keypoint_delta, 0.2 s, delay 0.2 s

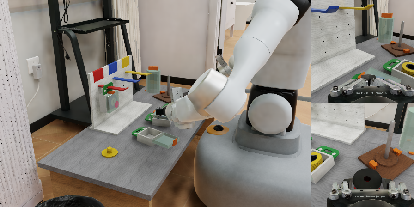R 174 571 1492, -82 57 -1, -1 -1 100, 60. L 14 548 1242, -31 35 88, 94 0 33, 0. Camera 877, 0 38 92, 100 0 0

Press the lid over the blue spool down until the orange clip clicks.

R502502500501502514501502485 L502512499501501501500501501
